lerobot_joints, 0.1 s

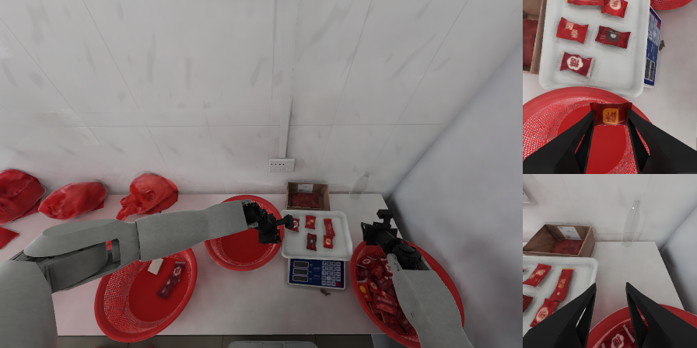R joints 17 -18 -6 102 -17 -31 2, 528 -367 182, 82 0 -57, 0 -100 0, 45. L joints 55 38 -94 -90 31 33 30, 495 5 151, 2 -45 -89, -100 -5 0, 47. Torso joints -113. Base. Camera 159 61 912, 66 0 -75, 0 -100 0
{"right_j1.pos": 16.7, "right_j2.pos": -18.0, "right_j3.pos": -6.1, "right_j4.pos": 102.3, "right_j5.pos": -17.5, "right_j6.pos": -31.4, "right_j7.pos": 2.4, "right_grip.pos": 50, "left_j1.pos": 55.0, "left_j2.pos": 37.9, "left_j3.pos": -93.9, "left_j4.pos": -90.5, "left_j5.pos": 30.5, "left_j6.pos": 33.2, "left_j7.pos": 29.8, "left_grip.pos": 52, "t1.pos": -112.5, "forward.pos": 0.0, "left.pos": 0.0, "turn_left.pos": 0.0}

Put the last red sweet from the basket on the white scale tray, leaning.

{"right_j1.pos": 16.7, "right_j2.pos": -18.0, "right_j3.pos": -6.1, "right_j4.pos": 102.3, "right_j5.pos": -17.5, "right_j6.pos": -31.4, "right_j7.pos": 2.4, "right_grip.pos": 51, "left_j1.pos": 55.9, "left_j2.pos": 34.1, "left_j3.pos": -95.3, "left_j4.pos": -87.6, "left_j5.pos": 28.6, "left_j6.pos": 32.0, "left_j7.pos": 33.1, "left_grip.pos": 45, "t1.pos": -112.5, "forward.pos": 0.0, "left.pos": 0.0, "turn_left.pos": 0.0}
